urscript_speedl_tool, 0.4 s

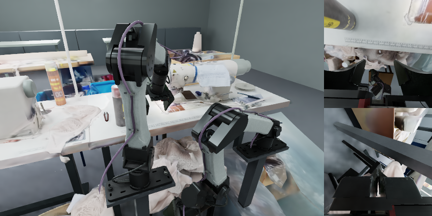R 16 676 427, -72 69 -7, -69 -73 -4, 0. L -28 373 713, -19 89 40, 90 0 43, 86. Camera 480, 0 46 89, 100 0 0

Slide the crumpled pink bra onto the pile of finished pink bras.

speedl(in_tool([-0.067, 0.017, -0.014, -0.02, 0.00, 0.00]), a=5) # right
rq_move(255) # right
speedl(in_tool([0.000, 0.000, 0.000, 0.00, 0.00, 0.00]), a=5) # left
rq_move(0) # left
